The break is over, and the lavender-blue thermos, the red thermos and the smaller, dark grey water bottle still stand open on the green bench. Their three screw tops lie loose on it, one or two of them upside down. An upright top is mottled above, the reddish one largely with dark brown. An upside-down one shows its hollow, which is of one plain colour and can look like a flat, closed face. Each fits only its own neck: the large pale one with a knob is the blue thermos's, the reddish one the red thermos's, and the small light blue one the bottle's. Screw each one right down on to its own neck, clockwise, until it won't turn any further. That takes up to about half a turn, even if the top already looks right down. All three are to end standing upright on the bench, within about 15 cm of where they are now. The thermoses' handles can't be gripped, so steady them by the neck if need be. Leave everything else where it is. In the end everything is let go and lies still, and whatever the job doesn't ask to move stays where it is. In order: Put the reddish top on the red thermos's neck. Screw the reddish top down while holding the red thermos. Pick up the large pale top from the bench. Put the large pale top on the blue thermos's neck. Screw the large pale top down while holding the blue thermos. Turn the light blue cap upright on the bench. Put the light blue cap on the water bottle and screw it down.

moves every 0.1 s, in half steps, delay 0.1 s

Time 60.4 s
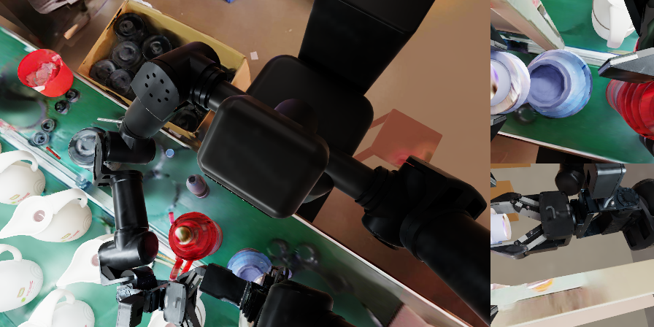C574 R493662219597477494497511401107e426673307 L512669225500600500538500592064e566559216

R515572521477460551500e484450436
R498566518482466547500e486454446
R487558516487470541500e489460456
R482544513490476531500e493466466
R485534506495484523500e494474475
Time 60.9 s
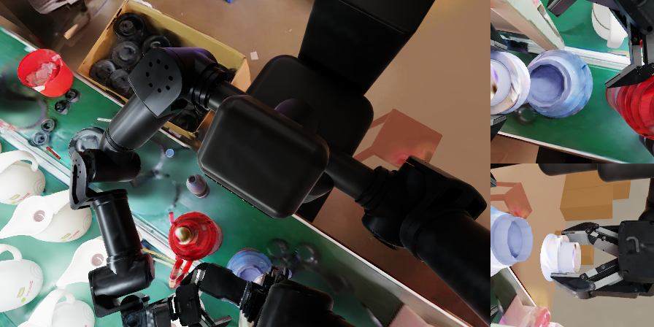C574 R494680225594520526527499404107e422662294 L512669225500600500538500592064e566559216

R490518503496490515500e497484485
R497506502499494506500e500494493
hold
R503500500
hold
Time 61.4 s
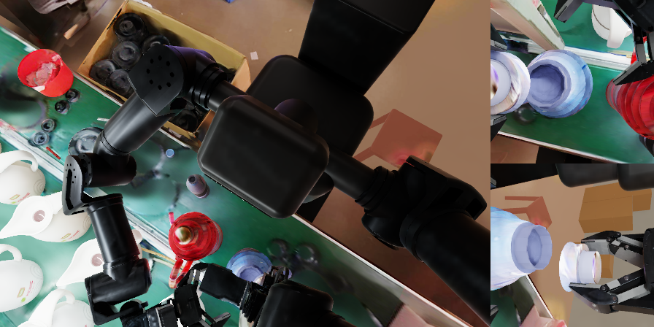C574 R492684226590529532533500406107e421659291 L512669225500600500538500592064e566559216

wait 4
R529510506e504508502
R581530524e516522506
R596536535e520528508
R554522528e512520506
R514506510
hold
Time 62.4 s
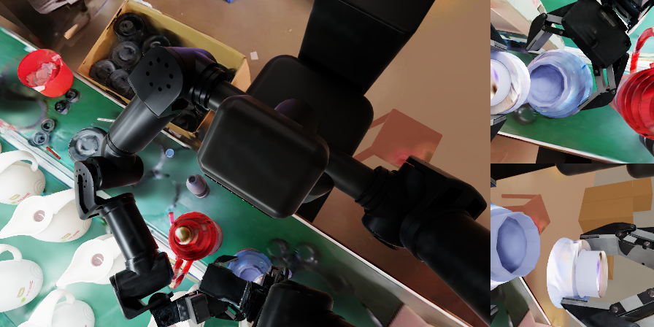C574 R505688230590529532534500406107e424663291 L512669225500600500538500592064e566559216

hold
hold
R500502500500502500460
R500500500500502500460
R498500501500500500460
R497500500500500500460
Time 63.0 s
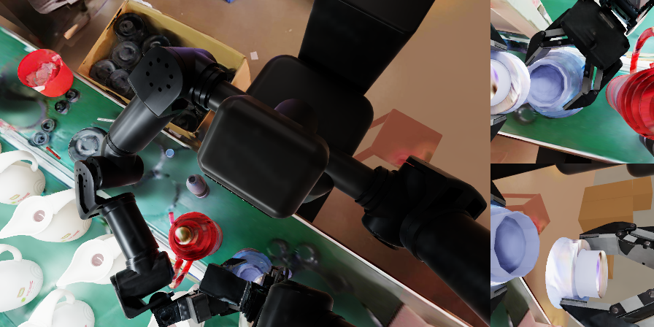C574 R506688230590529532533500406073e424663291 L512669225500600500538500592064e566559216

R497502500500500500460
R497502500500500500460
R497502500500500500460
R499502498500502500460
hold
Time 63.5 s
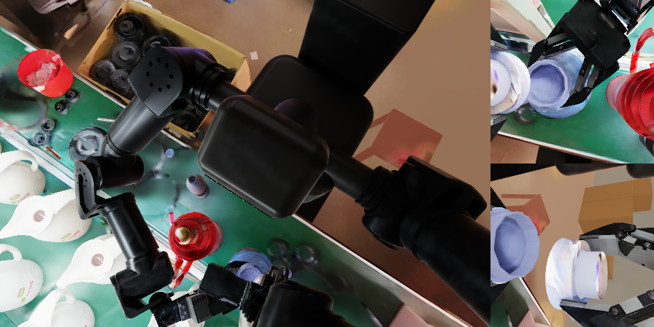C574 R506688230590529532533500406060e424663291 L512669225500600500538500592064e565559216

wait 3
L481512508e477502499
L447534523500500503490e430504501
L440542530500502503490e418508502
L471526518e454508501
L493508507
hold
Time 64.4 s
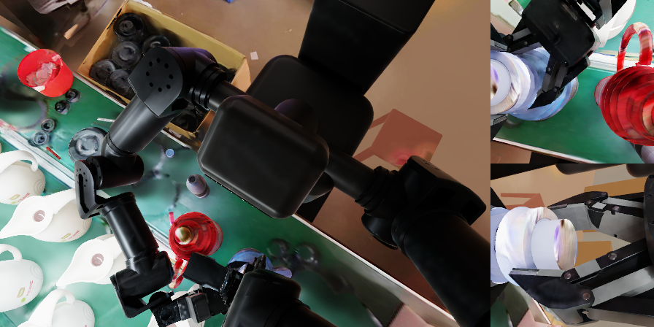C574 R506688230590529532533500406060e424663292 L503675229499600499539502592064e554560217

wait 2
L498504501
L497504500
L497504500
L500504500
L500506500e504516482
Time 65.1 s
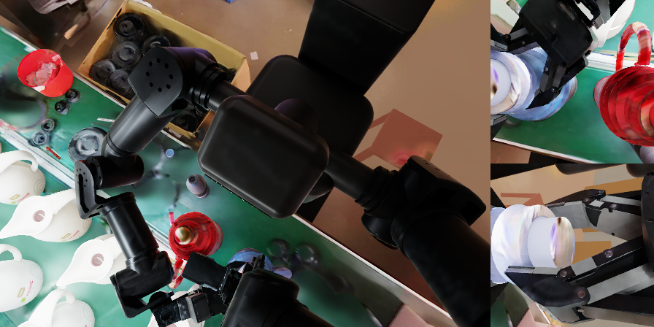C574 R506688230590529532533500406060e424663292 L503675229499600499539501592064e554561216

L502506499e505518479
L501506504
L501506502
L500506500
L500506500
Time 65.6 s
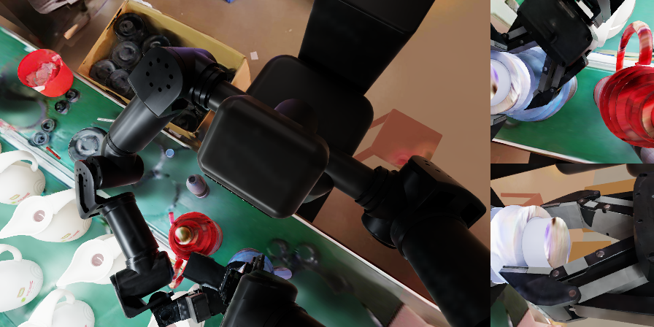C574 R506688230590529532533500406060e424663292 L503677229499600499539501592064e554563213

L502506499e502512486
L502506499e504514485
L500506500
L500506500
L500506500
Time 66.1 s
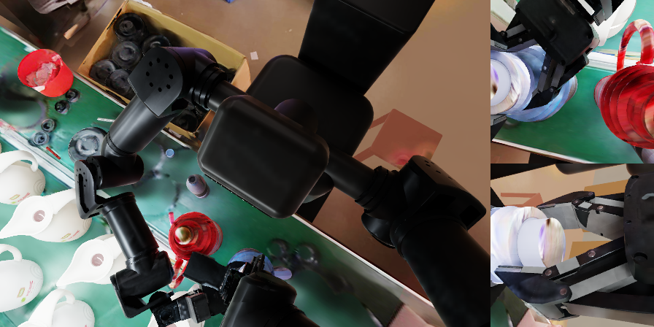C574 R506688230591529531533500406060e424663292 L503678229499600499539501592064e553565212

L500506500
L500506500
L500506500e504512488
L500506500e502514486
L500506500
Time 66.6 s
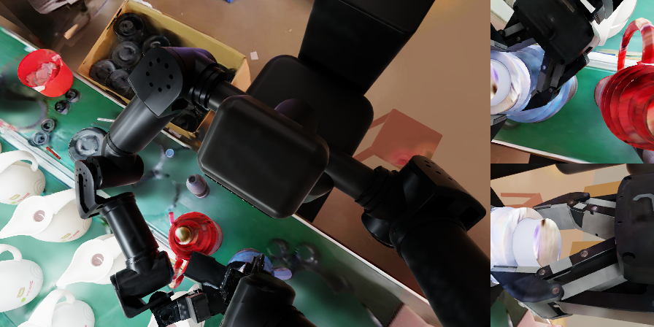C574 R506688230591529531533500406060e424663292 L503679229499600499539502592064e553566210

L500506500
L500506500
L500506500
L500506500
L500506500
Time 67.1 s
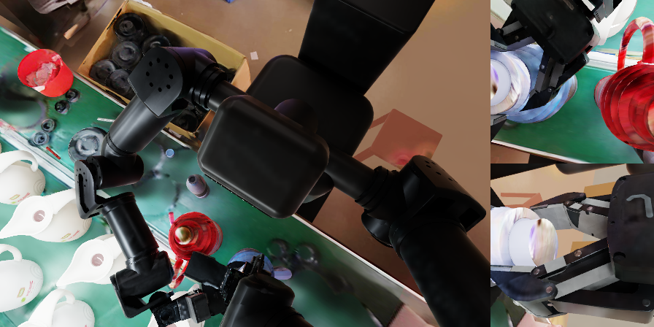C574 R506688230591529531533500406060e424663292 L503680229499600499539502592064e553567209

L500500500
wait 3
L500504500500512500505
L500506500500522500500
L501508502500524500500
L503508500500516500500
L503506500500522500500
